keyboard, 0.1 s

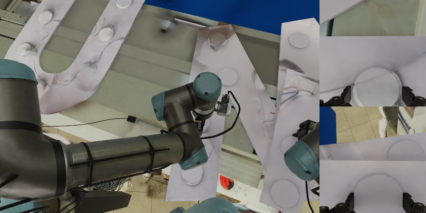R 376 798 140, 0 100 0, -39 1 -92, 81. L 77 852 265, 0 100 0, -22 0 -98, 87. Camera 870, -9 93 36, 100 9 0

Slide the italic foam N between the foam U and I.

R> x11 L> f1
